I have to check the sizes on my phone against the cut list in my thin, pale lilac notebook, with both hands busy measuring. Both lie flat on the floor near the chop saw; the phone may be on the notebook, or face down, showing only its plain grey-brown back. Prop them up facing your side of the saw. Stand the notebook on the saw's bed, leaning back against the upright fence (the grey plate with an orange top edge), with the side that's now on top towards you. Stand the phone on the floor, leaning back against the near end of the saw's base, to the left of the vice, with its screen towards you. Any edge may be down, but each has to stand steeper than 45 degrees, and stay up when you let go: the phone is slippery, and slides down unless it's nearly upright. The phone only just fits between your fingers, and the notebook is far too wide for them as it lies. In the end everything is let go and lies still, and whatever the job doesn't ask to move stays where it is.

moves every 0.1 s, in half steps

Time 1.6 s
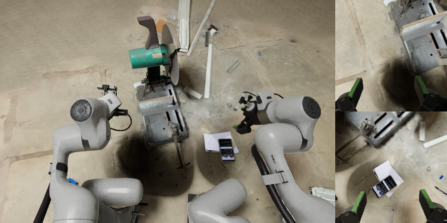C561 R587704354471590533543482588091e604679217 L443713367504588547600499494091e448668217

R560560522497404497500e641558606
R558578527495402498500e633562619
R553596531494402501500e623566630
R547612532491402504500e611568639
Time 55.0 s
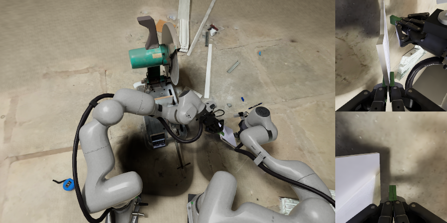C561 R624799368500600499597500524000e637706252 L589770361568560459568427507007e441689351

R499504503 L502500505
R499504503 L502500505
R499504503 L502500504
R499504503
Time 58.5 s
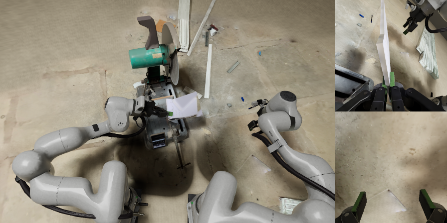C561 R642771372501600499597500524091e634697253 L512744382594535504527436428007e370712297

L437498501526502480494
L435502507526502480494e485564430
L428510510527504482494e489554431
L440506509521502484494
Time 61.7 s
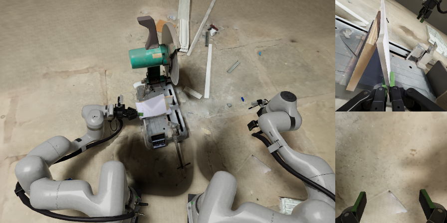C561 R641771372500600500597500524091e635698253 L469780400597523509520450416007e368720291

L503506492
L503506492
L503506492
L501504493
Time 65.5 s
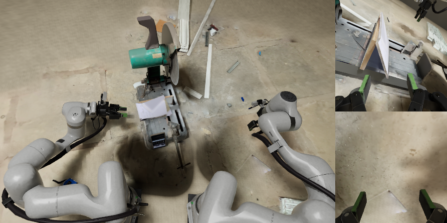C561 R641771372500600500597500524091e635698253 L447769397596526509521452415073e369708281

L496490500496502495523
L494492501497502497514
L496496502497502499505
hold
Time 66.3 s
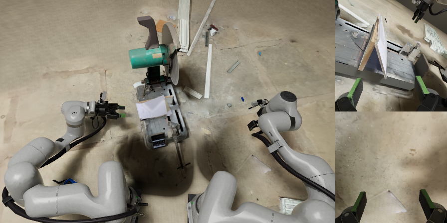C561 R641771372500600500597500524091e635697253 L446768398597525507519450416091e369708282

hold
hold
hold
hold
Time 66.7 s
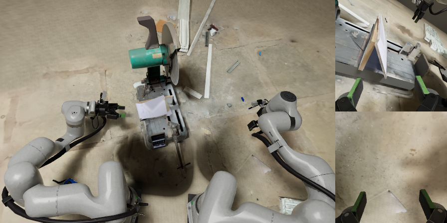C561 R641771372500600500597500524091e635697253 L446768397597525507519450416091e369708282

hold
hold
hold
hold
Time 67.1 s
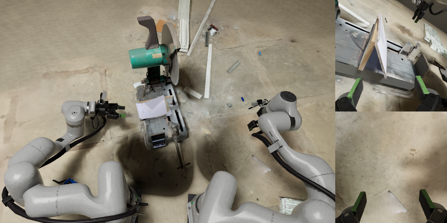C561 R641771372500600500597500524091e635697253 L446768397597525507519450416091e369708282

hold
hold
hold
hold
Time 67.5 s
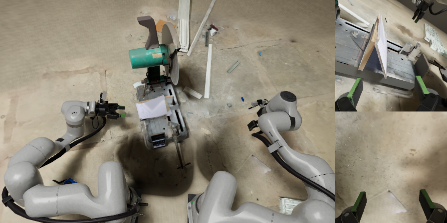C561 R641771372500600500597500524091e635697253 L446768397597525507519450416091e369708282

done
